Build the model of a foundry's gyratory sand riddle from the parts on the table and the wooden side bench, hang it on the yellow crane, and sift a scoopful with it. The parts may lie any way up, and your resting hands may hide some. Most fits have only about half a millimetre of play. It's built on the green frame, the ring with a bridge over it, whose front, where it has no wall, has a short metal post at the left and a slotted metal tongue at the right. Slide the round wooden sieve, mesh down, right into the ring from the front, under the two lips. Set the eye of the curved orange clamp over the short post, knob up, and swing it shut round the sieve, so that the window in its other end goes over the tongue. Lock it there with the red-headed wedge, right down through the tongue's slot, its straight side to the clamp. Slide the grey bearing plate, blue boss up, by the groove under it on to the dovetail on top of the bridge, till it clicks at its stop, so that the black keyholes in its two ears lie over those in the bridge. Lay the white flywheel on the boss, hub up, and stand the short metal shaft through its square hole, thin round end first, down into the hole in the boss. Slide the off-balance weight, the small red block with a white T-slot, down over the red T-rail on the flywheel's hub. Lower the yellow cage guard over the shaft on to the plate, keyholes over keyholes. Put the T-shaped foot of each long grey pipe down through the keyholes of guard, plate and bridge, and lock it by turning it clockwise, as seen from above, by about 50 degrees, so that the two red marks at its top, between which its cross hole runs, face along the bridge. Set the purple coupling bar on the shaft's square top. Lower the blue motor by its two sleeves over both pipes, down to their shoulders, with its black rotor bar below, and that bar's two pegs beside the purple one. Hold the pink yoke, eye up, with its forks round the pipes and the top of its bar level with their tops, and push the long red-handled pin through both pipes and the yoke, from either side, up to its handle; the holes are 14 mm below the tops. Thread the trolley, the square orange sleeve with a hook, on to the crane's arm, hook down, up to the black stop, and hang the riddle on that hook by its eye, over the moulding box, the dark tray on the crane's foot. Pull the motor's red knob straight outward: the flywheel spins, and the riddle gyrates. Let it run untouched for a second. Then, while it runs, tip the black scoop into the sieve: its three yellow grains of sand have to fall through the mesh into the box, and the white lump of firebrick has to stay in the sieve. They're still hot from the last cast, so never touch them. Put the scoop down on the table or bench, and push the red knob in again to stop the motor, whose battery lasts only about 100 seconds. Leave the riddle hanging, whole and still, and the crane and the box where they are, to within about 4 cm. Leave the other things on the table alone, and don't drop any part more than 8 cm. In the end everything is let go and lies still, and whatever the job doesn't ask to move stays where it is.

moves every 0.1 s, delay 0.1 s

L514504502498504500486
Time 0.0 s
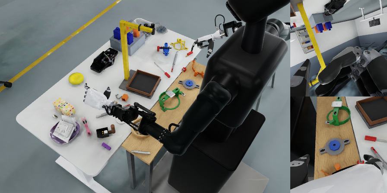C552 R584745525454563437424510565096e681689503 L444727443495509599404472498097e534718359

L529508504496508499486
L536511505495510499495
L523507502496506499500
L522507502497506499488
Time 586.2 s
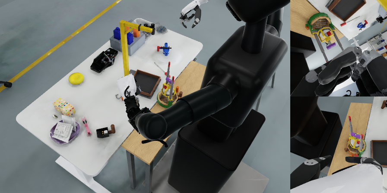C552 R558687506494572430406520529025e652639521 L495718438554554565453455576017e508654340

R497514506504498499500
R497514507505499499500
R498514507505499499500
R498513506504498500500
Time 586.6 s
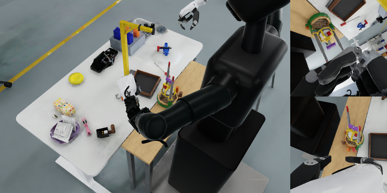C552 R557692510496577436406518529025e650640522 L495718438554554565453455576017e508654340

R498513506504498500500
R498514507504499499500
R498514507505499499500
R497514507505499499500
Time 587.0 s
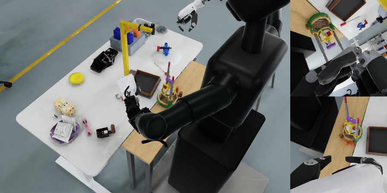C552 R556696513497581442405516528025e649640523 L495718438554554565453455576017e508654340

R498514506504499499500
R498514507504498499500
R498513507505498499500
R497513507505499500505
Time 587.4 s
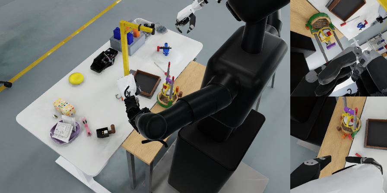C552 R555701516499585448405515527025e647641523 L495718438554554565453455576017e508654340

R497514507505499500505
R498515506504499499500
R498514506504498499500
R498514507505498499500
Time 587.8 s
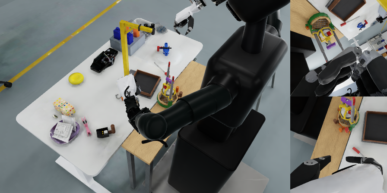C552 R554706519499589454404513526027e645642524 L495718438554554565453455576017e508654340

R498514507505499499500
R498514507505499499500
R498514507505499499500
R498514507504499499500
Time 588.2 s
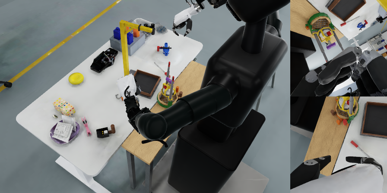C552 R552711522501592461404511525027e642643525 L495718438554554565453455576017e508654340

R498514507504499500500
R498514507505499500500
R498514507505498499500
R498514506505498499500e494509503
